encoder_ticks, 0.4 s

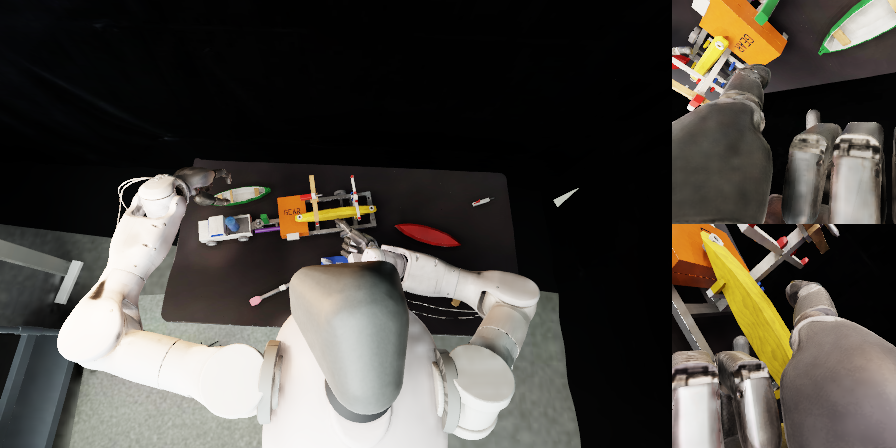R joints 62 -38 -3 106 35 -44 11, 432 50 120, 50 87 2, -10 3 99, 57, tips -49 -65 196, -47 -135 200, -20 -80 98, 0 -81 92, 18 -88 81. L joints 89 -79 -3 85 -87 21 10, 489 390 219, 3 -34 -94, 99 12 -2, 53, tips -47 67 193, -45 134 199, -16 79 100, 3 80 94, 21 85 83. Camera 67 45 1156, 34 1 -94, 4 -100 0
2756,1614,2017,3252,2452,1543,2173,57,-49,-65,196,-47,-135,200,-20,-80,98,0,-81,92,18,-88,81,3063,1145,2015,3018,1056,2291,2163,53,-47,67,193,-45,134,199,-16,79,100,3,80,94,21,85,83

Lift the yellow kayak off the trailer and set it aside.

2712,1707,2059,3179,2555,1523,2236,59,-49,-65,196,-47,-135,200,-20,-80,98,0,-81,92,18,-88,81,3063,1145,2015,3018,1056,2292,2164,56,-47,68,193,-45,134,199,-16,79,100,3,80,94,21,85,83
